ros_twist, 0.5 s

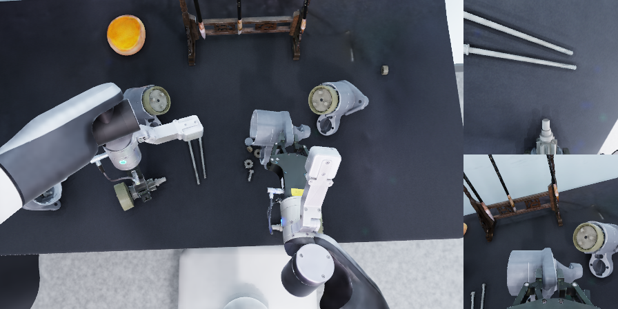R 441 -64 156, 89 7 -44, -3 -98 -20, 20. L 350 251 32, -35 1 -94, -82 -49 30, 45. Camera 294 10 868, 16 5 -99, 4 -100 -4

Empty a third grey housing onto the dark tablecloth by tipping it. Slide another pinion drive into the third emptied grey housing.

right_twist: {linear: {x: 0.048, y: -0.007, z: 0.002}, angular: {x: -0.01, y: 0.06, z: 0.60}}
right_gripper: {position: 0.000}
left_twist: {linear: {x: 0.005, y: -0.002, z: 0.025}, angular: {x: 0.01, y: 0.00, z: 0.00}}
left_gripper: {position: 0.066}
